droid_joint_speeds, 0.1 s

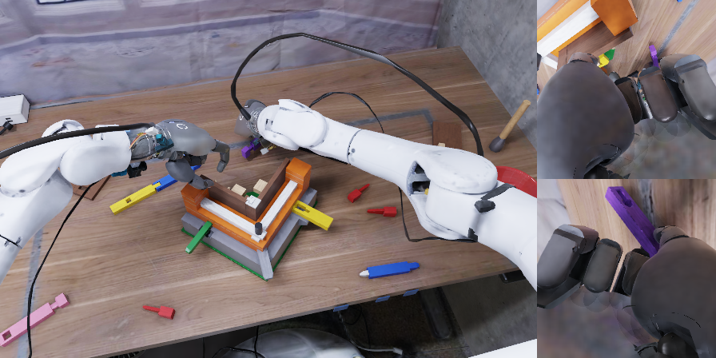R joints 7 -12 -85 -47 -54 1 25, 736 -46 34, 29 -41 -86, -85 -52 -4, 11, tips -28 -147 244, -28 -168 247, -8 -135 151, 11 -139 143, 32 -146 135. L joints 13 55 48 -96 19 -27 -39, 541 88 188, -12 -25 -96, 79 -61 6, 26, tips -21 149 240, -20 182 239, 0 141 147, 18 144 139, 35 150 128. Camera 48 86 883, 55 -12 -83, -21 -98 0

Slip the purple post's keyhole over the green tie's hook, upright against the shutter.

[0.03, -0.06, 0.02, -0.09, 0.01, 0.00, 0.04, 1.00, 0.000, 0.000, 0.000, 0.000, 0.000, 0.000, 0.000, 0.000, 0.000, 0.000, 0.000, 0.000, 0.000, 0.000, 0.000, 0.00, 0.00, 0.00, 0.00, 0.00, 0.00, 0.00, 0.69, 0.000, 0.000, 0.000, 0.000, 0.000, 0.000, 0.000, 0.000, 0.000, 0.000, 0.000, 0.000, 0.000, 0.000, 0.000]
